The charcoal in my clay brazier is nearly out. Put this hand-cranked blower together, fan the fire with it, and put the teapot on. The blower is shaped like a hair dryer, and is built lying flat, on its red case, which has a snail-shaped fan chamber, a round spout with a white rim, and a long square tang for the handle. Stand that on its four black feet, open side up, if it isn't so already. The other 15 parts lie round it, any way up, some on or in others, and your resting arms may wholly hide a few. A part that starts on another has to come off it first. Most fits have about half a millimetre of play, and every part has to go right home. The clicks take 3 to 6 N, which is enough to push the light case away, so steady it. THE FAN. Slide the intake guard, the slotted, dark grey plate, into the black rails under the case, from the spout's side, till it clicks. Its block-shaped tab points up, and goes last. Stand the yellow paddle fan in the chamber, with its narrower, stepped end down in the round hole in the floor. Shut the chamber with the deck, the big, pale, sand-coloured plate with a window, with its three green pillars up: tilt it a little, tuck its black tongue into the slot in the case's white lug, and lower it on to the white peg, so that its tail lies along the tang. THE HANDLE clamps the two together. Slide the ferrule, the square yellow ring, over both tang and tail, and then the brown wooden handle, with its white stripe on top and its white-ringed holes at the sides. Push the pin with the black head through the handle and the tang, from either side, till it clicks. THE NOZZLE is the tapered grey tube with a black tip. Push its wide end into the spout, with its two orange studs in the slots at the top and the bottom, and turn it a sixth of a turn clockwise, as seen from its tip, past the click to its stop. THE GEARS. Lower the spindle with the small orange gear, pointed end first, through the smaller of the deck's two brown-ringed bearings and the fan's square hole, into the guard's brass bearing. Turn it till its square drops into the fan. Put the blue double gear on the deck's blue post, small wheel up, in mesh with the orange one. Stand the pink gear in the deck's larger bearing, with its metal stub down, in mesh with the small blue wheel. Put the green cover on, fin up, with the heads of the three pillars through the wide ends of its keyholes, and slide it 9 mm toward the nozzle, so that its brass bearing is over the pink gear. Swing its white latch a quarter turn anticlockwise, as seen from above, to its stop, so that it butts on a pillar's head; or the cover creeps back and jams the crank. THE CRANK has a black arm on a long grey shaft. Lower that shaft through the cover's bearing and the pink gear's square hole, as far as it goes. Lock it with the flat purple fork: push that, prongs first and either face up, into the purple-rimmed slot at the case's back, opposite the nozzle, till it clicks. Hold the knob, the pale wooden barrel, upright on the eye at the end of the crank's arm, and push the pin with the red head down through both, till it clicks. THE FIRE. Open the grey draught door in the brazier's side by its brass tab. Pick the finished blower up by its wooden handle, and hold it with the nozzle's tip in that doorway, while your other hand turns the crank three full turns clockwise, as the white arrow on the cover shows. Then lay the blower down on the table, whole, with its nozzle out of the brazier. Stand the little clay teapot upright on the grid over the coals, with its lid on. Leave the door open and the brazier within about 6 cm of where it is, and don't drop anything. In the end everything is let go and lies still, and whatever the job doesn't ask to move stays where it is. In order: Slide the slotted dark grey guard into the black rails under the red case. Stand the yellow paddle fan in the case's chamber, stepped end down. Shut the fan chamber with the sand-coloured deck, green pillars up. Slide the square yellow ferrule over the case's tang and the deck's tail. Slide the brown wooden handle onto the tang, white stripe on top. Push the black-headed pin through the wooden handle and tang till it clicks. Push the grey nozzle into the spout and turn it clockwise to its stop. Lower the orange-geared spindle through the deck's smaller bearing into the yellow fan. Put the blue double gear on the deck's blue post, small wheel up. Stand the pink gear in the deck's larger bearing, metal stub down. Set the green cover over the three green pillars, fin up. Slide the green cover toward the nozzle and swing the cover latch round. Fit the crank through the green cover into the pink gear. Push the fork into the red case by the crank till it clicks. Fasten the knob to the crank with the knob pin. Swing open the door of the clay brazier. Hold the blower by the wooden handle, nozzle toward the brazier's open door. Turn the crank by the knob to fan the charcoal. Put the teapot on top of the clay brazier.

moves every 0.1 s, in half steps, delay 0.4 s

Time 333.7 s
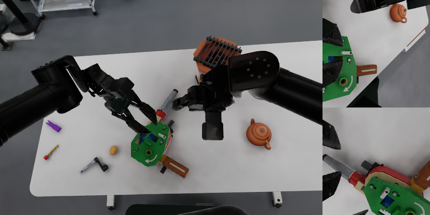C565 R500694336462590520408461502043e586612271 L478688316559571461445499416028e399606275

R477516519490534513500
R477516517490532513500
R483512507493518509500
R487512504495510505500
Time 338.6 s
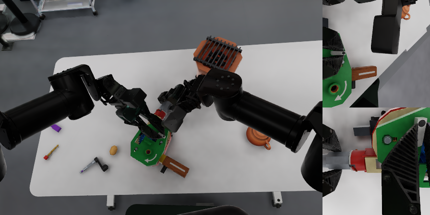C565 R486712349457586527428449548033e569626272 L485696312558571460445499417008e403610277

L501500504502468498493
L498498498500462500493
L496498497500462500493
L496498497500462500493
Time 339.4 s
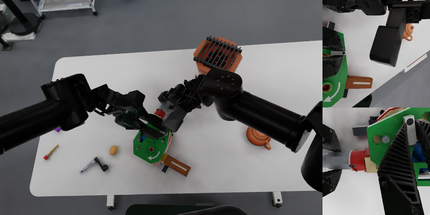C565 R486712349457586528428449548033e569626272 L486696314568571481474500403008e392607270

L498498498500462500493
L498498498500464500493
L500498498500464500493
L500498498502464500493
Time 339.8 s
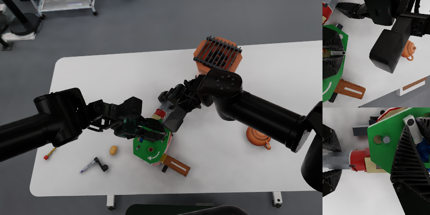C565 R486712349457586528428449548033e569626272 L486696314571571501501500400008e385605264

L500498498502464500493
L500498498500462500493
L500498498500462500493
L502498498502464500493
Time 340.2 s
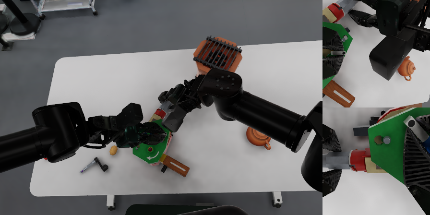C565 R486712349457586528428449548033e569626272 L486696313568571520528500404008e381605260

L502498498502464500493
L502498500500464500493
L502498500500464500493
L504498501502464498493
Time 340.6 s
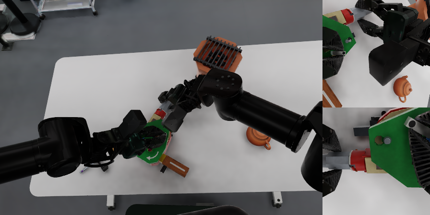C565 R486712349457586528428449548033e569626272 L486696313559571537553500415008e380607257

L504500501502462498493
L504500501500462500493
L504498501500464500493
L502498500500478500493
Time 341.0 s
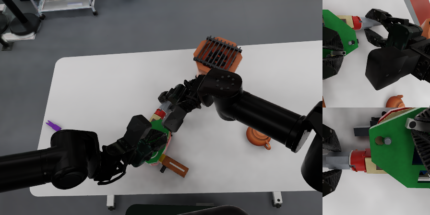C565 R486712349457586527428449548033e569626272 L485696313547571552573500432008e382611258

L502500500500492498493
hold
hold
hold
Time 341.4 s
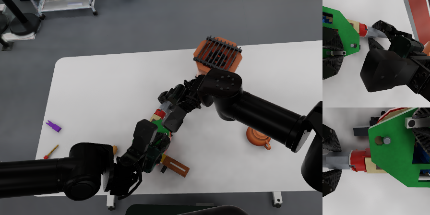C565 R485712348457586527428449548033e569626272 L486696313534572561587501450008e385616260

hold
hold
hold
hold
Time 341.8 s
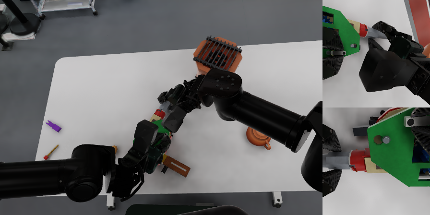C565 R485712348457586527428449548033e569626272 L486696313534571561587500451008e385616260

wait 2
L496500499502504500493
L494500497502506502493
R502500502500500500514 L494500497500504502514
R502500502500500500508 L498500500500502500508
R502500502500500500506 L500500500500500500506
R498496502 L503502496
R497494504 L501502496
R497494504 L501502496
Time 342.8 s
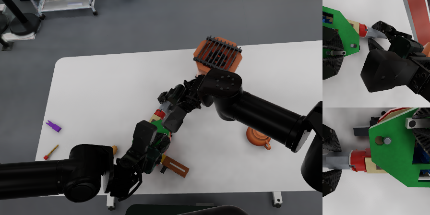C565 R486713348457586527428449548035e569626272 L486696313535571561586501449011e385616259

R498496502 L501502496
R504484499 L498492490
R511472496 L493480481
R519452493 L484462473
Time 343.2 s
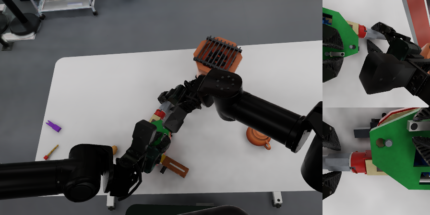C565 R486713348457586527428450548039e569626272 L485696313535571561586501449015e384616259

R522440489 L481450467
R511458494 L489464480
R502482500 L499484496
L500496502
hold
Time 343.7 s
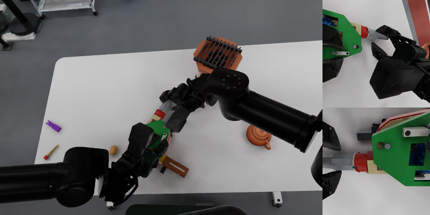C565 R489706346458587526428450548039e574625271 L482690308535571561586501449015e381613257

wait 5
L481480491495502503500
L463460480493506505500
L447466488493510509500
L435492490488512512500
L428504495486510514500
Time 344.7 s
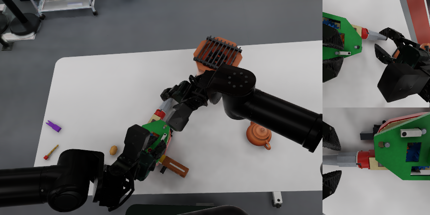C565 R489703346457586527428449547039e577623271 L481688305535573559586501449015e378610253

L453502503493504509500
L453504505493506509510
L440512493486510512510
L423512500486508514508
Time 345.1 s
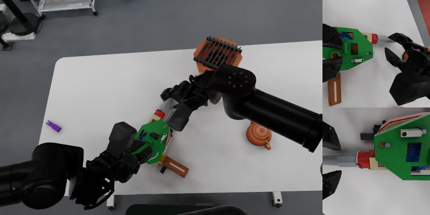C565 R489703346457586527428449548039e577623271 L469685301533581549581502442015e373603247

L453506503493506509500
L451506503493506509500
L440512495486510512500
L423512500485510516500
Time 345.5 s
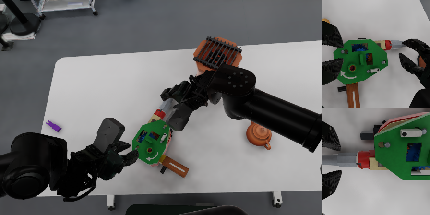C565 R489703346457586527428449548039e577623271 L458687300530587539577503436024e370599242

L453506505493506509500
L453506503493506509500
L438512493486510512500
L424514496486510514500
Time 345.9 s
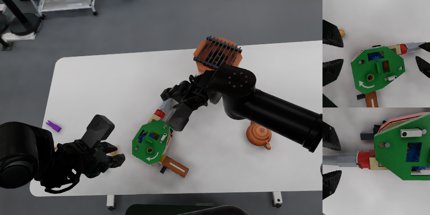C565 R489703346457586527428449548039e577623271 L446690298525592529572503431024e369597240

L451508501491504509500
L454508499491504509500
L442512493486510512500
L436514494486508512500
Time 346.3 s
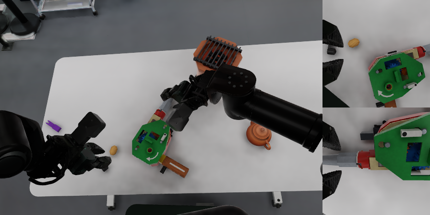C565 R489703346457586527428449548039e577623271 L435692297519596520567502426024e369596240

L454512495491506509500
L468520495493504507500
L477524494493504505500
L481526495493504505500
